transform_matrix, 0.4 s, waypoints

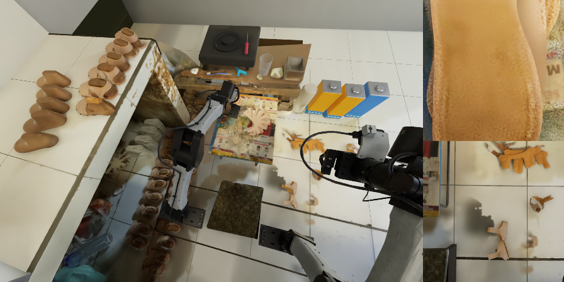R 275 -272 556, 46 0 -89, 0 -100 0, 98. L 562 118 293, 44 -6 -90, -17 -99 -2, 91. Camera 92 21 1036, 34 18 -92, 22 -97 -11
right matrix: 0.886 0.001 0.463 0.275 0.000 -1.000 0.002 -0.272 0.463 -0.002 -0.886 0.556; gripper: 0.098
left matrix: 0.882 -0.167 0.440 0.562 -0.157 -0.986 -0.060 0.118 0.444 -0.016 -0.896 0.293; gripper: 0.091

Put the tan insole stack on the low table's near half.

right matrix: 0.886 0.001 0.464 0.276 0.000 -1.000 0.002 -0.272 0.464 -0.002 -0.886 0.556
left matrix: 0.881 -0.167 0.442 0.562 -0.157 -0.986 -0.061 0.118 0.446 -0.016 -0.895 0.293; gripper: 0.058
